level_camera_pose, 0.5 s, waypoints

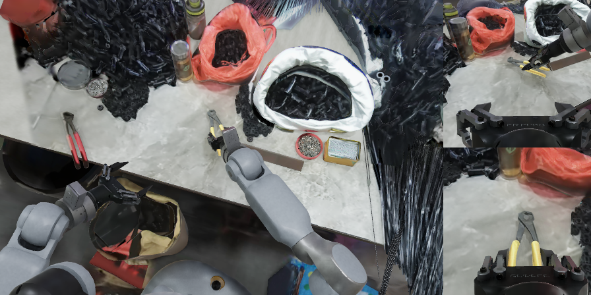R -15 1110 478, -25 70 66, 94 0 35, 50. L -235 962 280, 56 58 59, 73 -1 -68, 102. Camera 1143, 0 94 35, 100 0 0
R496777369475570566594500535050 L441741320556558559573499432102

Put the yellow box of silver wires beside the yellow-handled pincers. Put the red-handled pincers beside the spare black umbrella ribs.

R496781369475571566594500535069
